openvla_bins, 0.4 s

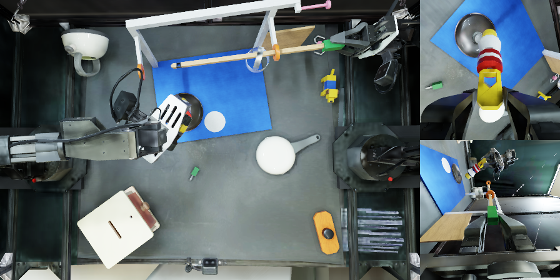R 283 -230 656, -99 15 -1, 0 -7 -100, 20. L -63 -36 672, 29 -21 93, 52 -78 -34, 32. Camera 870, -1 -6 -100

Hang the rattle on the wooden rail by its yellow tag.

128 128 128 128 128 128 30 118 107 116 94 146 83 82
